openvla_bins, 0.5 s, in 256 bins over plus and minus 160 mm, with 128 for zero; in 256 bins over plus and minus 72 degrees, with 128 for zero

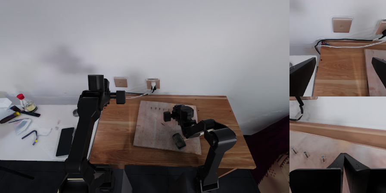R 196 85 961, -16 -41 90, 98 -13 12, 0. L -180 -9 732, 2 -17 99, 100 1 -1, 86. Camera 838, 0 -63 -77

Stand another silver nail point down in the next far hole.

134 151 99 125 128 128 31 128 128 128 128 128 128 255
